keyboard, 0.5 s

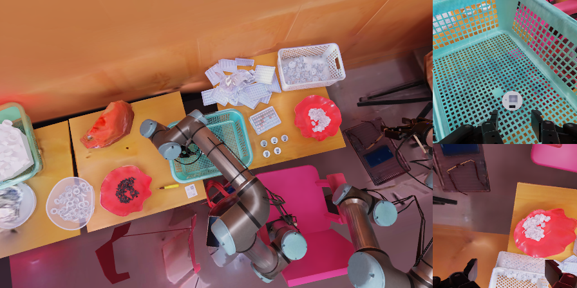R 688 938 227, -16 88 45, -94 0 -34, 87. L -110 1195 167, 53 84 -15, -27 0 -96, 47. Camera 1249, 0 99 16, 100 0 0

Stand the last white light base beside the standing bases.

L> d21 f25 s6 k1 x4
